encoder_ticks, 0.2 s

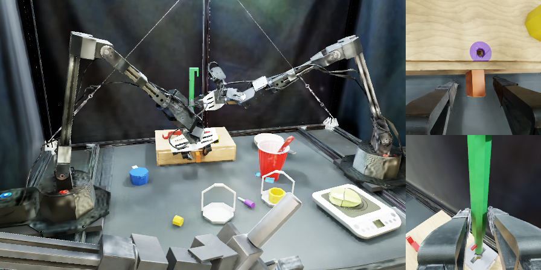R joints -28 26 7 46 -30 -37, 359 61 185, 74 65 -18, 66 -75 0, 16. L joints 11 14 32 65 39 -132, 192 81 45, 63 -24 -74, -7 -97 25, 35. Camera -745 287 525, 90 -21 -39, -23 -97 1
1728,2341,2131,2569,1706,1631,16,2172,2211,2410,2790,2493,541,35

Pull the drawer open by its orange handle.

1728,2343,2126,2567,1706,1629,3,2172,2211,2410,2790,2493,541,36
